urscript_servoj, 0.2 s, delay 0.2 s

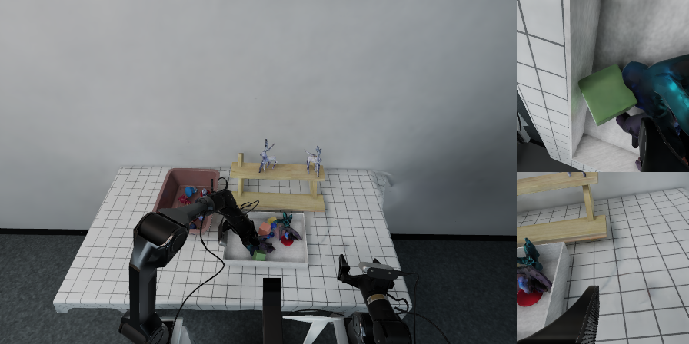R joints -3 2 0 1 25 7, 169 -307 148, 92 -5 -38, -10 -99 -11, 100. L joints -29 118 -76 -40 57 -104, 284 10 57, -23 -50 -84, 95 7 -31, 21. Camera -103 14 882, 66 -2 -76, -2 -100 1
servoj([-0.0477, 0.0319, 0.0002, 0.0179, 0.4423, 0.1232]) # right
rq_move(0) # right
servoj([-0.4975, 2.0632, -1.3185, -0.7054, 0.9870, -1.8164]) # left
rq_move(201) # left

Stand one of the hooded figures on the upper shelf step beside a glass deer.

servoj([-0.4983, 2.0389, -1.3413, -0.6806, 1.0215, -1.8554]) # left
rq_move(255) # left
